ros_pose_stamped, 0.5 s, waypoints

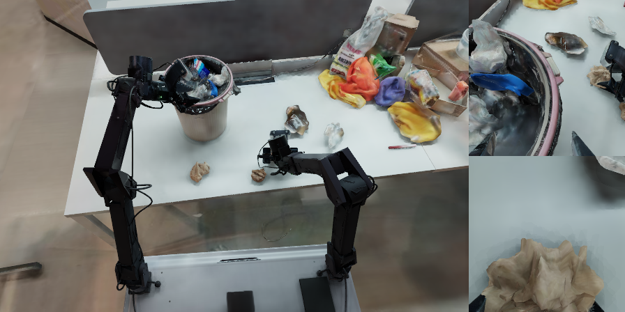R 440 -190 14, 66 -7 -75, -9 -100 1, 61. L 503 111 301, 38 -76 -53, -89 -45 2, 52. Camera -158 13 957, 54 -2 -84, -7 -100 -1
right_pose: {position: {x: 0.4400, y: -0.1895, z: 0.0135}, orientation: {x: 0.933, y: -0.041, z: 0.356, w: 0.022}}
right_gripper: {position: 0.0606}
left_pose: {position: {x: 0.5027, y: 0.1111, z: 0.3007}, orientation: {x: 0.747, y: -0.453, z: 0.411, w: 0.261}}
left_gripper: {position: 0.0521}

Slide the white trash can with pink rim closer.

right_pose: {position: {x: 0.4417, y: -0.1899, z: 0.0168}, orientation: {x: 0.932, y: -0.042, z: 0.360, w: 0.020}}
right_gripper: {position: 0.0200}
left_pose: {position: {x: 0.5123, y: 0.0679, z: 0.2584}, orientation: {x: 0.739, y: -0.480, z: 0.385, w: 0.274}}
left_gripper: {position: 0.0512}
